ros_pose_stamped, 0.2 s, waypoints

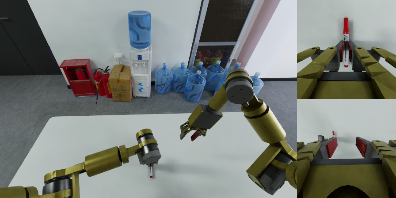R 426 -187 241, 1 26 -96, 0 -96 -26, 48. L 390 -15 26, 11 -8 -99, 3 -100 9, 11. Base. Camera 60 1 827, 73 -1 -68, 0 -100 0
right_pose: {position: {x: 0.4265, y: -0.1866, z: 0.2406}, orientation: {x: -0.991, y: 0.000, z: -0.006, w: 0.132}}
right_gripper: {position: 0.0480}
left_pose: {position: {x: 0.3901, y: -0.0151, z: 0.0258}, orientation: {x: 0.998, y: 0.018, z: 0.053, w: 0.043}}
left_gripper: {position: 0.0110}
base: {forward: 0.0000, left: 0.0000, turn_left: 0.000}

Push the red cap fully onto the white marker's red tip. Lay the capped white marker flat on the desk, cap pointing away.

right_pose: {position: {x: 0.4265, y: -0.1867, z: 0.2406}, orientation: {x: -0.991, y: 0.000, z: -0.007, w: 0.132}}
right_gripper: {position: 0.0497}
left_pose: {position: {x: 0.3906, y: -0.0153, z: 0.0236}, orientation: {x: 0.998, y: 0.018, z: 0.053, w: 0.043}}
left_gripper: {position: 0.0044}
